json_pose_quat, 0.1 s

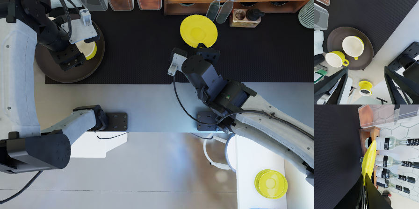R 235 -125 421, 87 -1 -49, 49 -10 87, 4. L 208 261 474, 10 6 -99, -87 -49 -12, 80. Camera -4 -5 997, 10 3 -99, 0 -100 -3
{"right": {"position": [0.235, -0.125, 0.421], "rotation": [0.341, 0.644, 0.576, 0.371], "gripper": 0.004}, "left": {"position": [0.208, 0.261, 0.474], "rotation": [0.052, -0.862, 0.504, -0.026], "gripper": 0.080}}

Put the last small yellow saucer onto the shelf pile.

{"right": {"position": [0.227, -0.160, 0.436], "rotation": [0.342, 0.660, 0.566, 0.355], "gripper": 0.000}, "left": {"rotation": [0.051, -0.862, 0.504, -0.027]}}
